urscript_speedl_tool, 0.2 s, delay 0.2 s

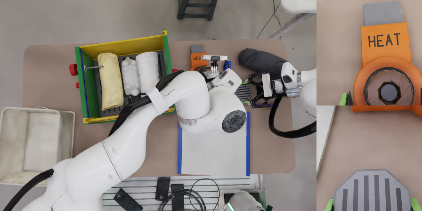R 353 819 98, -69 72 -7, -9 0 100, 75. L 171 770 174, -6 82 56, 100 1 9, 72. Camera 845, -1 100 6, 100 1 0

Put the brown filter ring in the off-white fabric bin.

speedl(in_tool([0.000, 0.002, -0.002, 0.00, 0.00, 0.00]), a=5) # right
rq_move(152) # right
speedl(in_tool([0.000, 0.002, -0.002, 0.00, -0.01, 0.00]), a=5) # left
rq_move(160) # left
